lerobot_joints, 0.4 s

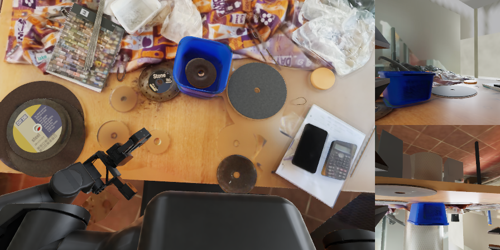R joints 27 -52 76 -99 48 44 -65, 54 -182 9, 89 42 -19, 17 7 98, 46. L joints 28 75 -43 -119 -57 14 47, 234 177 140, 71 -70 0, 0 0 -100, 41. Camera 154 35 849, 17 1 -99, 9 -100 0
{"right_j1.pos": 26.5, "right_j2.pos": -52.3, "right_j3.pos": 76.0, "right_j4.pos": -99.4, "right_j5.pos": 48.1, "right_j6.pos": 43.5, "right_j7.pos": -64.6, "right_grip.pos": 43, "left_j1.pos": 27.5, "left_j2.pos": 74.7, "left_j3.pos": -43.1, "left_j4.pos": -119.3, "left_j5.pos": -56.9, "left_j6.pos": 13.6, "left_j7.pos": 46.5, "left_grip.pos": 38}

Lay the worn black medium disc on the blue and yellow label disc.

{"right_j1.pos": 26.4, "right_j2.pos": -50.9, "right_j3.pos": 73.1, "right_j4.pos": -98.8, "right_j5.pos": 50.3, "right_j6.pos": 42.3, "right_j7.pos": -61.9, "right_grip.pos": 43, "left_j1.pos": 27.5, "left_j2.pos": 74.7, "left_j3.pos": -43.1, "left_j4.pos": -119.3, "left_j5.pos": -56.9, "left_j6.pos": 13.6, "left_j7.pos": 46.5, "left_grip.pos": 38}
